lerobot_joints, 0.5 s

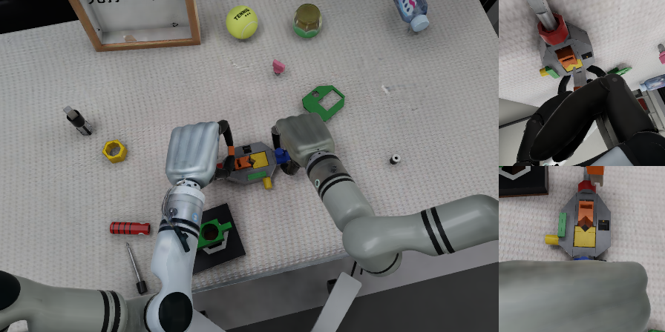R joints 55 -110 22 -90 -17 75 -62, 408 -63 13, -4 49 -87, 100 7 0, 28, tips -16 97 109, -33 122 134, -29 87 77, -41 86 60, -60 81 54. L joints -56 -105 -7 -93 40 78 32, 414 32 86, 7 -75 -66, 95 -16 28, 15, tips 15 96 107, 41 110 135, 36 84 80, 49 85 63, 64 81 53. Camera 154 62 770, 31 -8 -95, -22 -98 0
{"right_j1.pos": 54.5, "right_j2.pos": -110.1, "right_j3.pos": 22.3, "right_j4.pos": -89.9, "right_j5.pos": -17.1, "right_j6.pos": 74.5, "right_j7.pos": -62.4, "right_grip.pos": 27, "right_thumb_x.pos": -15.9, "right_thumb_y.pos": 97.2, "right_thumb_z.pos": 108.8, "right_index_x.pos": -32.5, "right_index_y.pos": 122.2, "right_index_z.pos": 134.4, "right_middle_x.pos": -28.7, "right_middle_y.pos": 87.0, "right_middle_z.pos": 77.5, "right_ring_x.pos": -40.9, "right_ring_y.pos": 86.0, "right_ring_z.pos": 60.1, "right_little_x.pos": -59.8, "right_little_y.pos": 80.6, "right_little_z.pos": 54.3, "left_j1.pos": -55.6, "left_j2.pos": -104.9, "left_j3.pos": -7.5, "left_j4.pos": -92.9, "left_j5.pos": 40.2, "left_j6.pos": 77.6, "left_j7.pos": 31.7, "left_grip.pos": 15, "left_thumb_x.pos": 14.9, "left_thumb_y.pos": 96.3, "left_thumb_z.pos": 107.1, "left_index_x.pos": 40.5, "left_index_y.pos": 110.2, "left_index_z.pos": 135.4, "left_middle_x.pos": 35.5, "left_middle_y.pos": 84.2, "left_middle_z.pos": 80.4, "left_ring_x.pos": 48.6, "left_ring_y.pos": 85.4, "left_ring_z.pos": 63.4, "left_little_x.pos": 64.1, "left_little_y.pos": 81.1, "left_little_z.pos": 53.1}

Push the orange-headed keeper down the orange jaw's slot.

{"right_j1.pos": 54.5, "right_j2.pos": -110.1, "right_j3.pos": 22.3, "right_j4.pos": -89.9, "right_j5.pos": -17.1, "right_j6.pos": 74.5, "right_j7.pos": -62.4, "right_grip.pos": 0, "right_thumb_x.pos": -16.2, "right_thumb_y.pos": 96.7, "right_thumb_z.pos": 109.6, "right_index_x.pos": -32.5, "right_index_y.pos": 121.8, "right_index_z.pos": 134.3, "right_middle_x.pos": -28.7, "right_middle_y.pos": 87.0, "right_middle_z.pos": 77.5, "right_ring_x.pos": -40.9, "right_ring_y.pos": 86.0, "right_ring_z.pos": 60.1, "right_little_x.pos": -59.8, "right_little_y.pos": 80.6, "right_little_z.pos": 54.3, "left_j1.pos": -52.5, "left_j2.pos": -109.4, "left_j3.pos": -12.1, "left_j4.pos": -90.7, "left_j5.pos": 37.1, "left_j6.pos": 76.2, "left_j7.pos": 24.5, "left_grip.pos": 0, "left_thumb_x.pos": 15.0, "left_thumb_y.pos": 96.2, "left_thumb_z.pos": 107.2, "left_index_x.pos": 40.5, "left_index_y.pos": 110.2, "left_index_z.pos": 135.4, "left_middle_x.pos": 35.5, "left_middle_y.pos": 84.2, "left_middle_z.pos": 80.4, "left_ring_x.pos": 48.6, "left_ring_y.pos": 85.4, "left_ring_z.pos": 63.4, "left_little_x.pos": 64.2, "left_little_y.pos": 81.1, "left_little_z.pos": 53.2}
